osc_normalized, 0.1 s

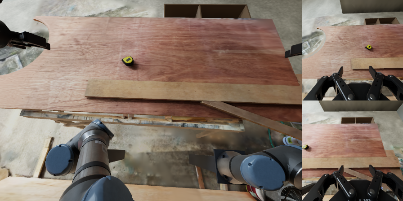R 374 -449 410, 46 -1 -89, 0 -100 1, 88. L 374 445 420, 48 0 -88, -1 -100 0, 88. Camera 50 14 765, 37 5 -93, 5 -100 -3

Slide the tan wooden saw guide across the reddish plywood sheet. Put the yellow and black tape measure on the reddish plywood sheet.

[0.015, -0.004, -0.058, -0.027, 0.015, 0.039, -1.00, 0.000, 0.000, 0.000, 0.000, 0.000, 0.000, -1.00]
